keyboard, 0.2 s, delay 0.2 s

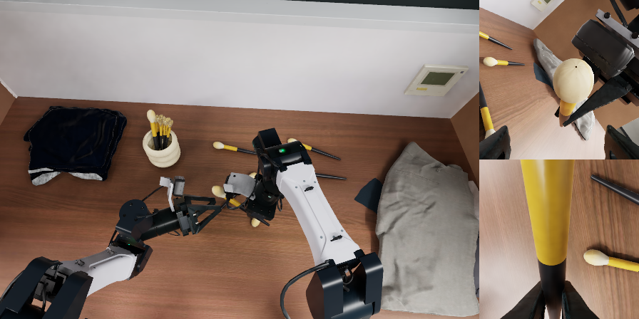R 45 737 249, -30 94 -13, 25 21 94, 12. L -50 717 257, 94 4 35, 25 -77 -59, 63. Camera 903, 2 88 47, 100 -2 0

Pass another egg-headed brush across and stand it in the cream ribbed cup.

R> x12 L> d14 w3
